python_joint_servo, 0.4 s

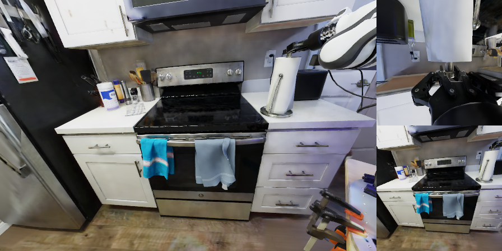R joints -26 -20 -7 -157 4 212 -3, 471 -328 326, 79 -55 -27, 57 82 0, 37. Camera 302 570 343, 64 -62 -45, -72 -69 -8
arm.servo_j([-0.462, -0.349, -0.125, -2.744, 0.064, 3.706, -0.054])
arm.gripper.move(0.037)

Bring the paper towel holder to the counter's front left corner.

arm.servo_j([-0.463, -0.355, -0.123, -2.748, 0.067, 3.691, -0.055])
arm.gripper.move(0.001)
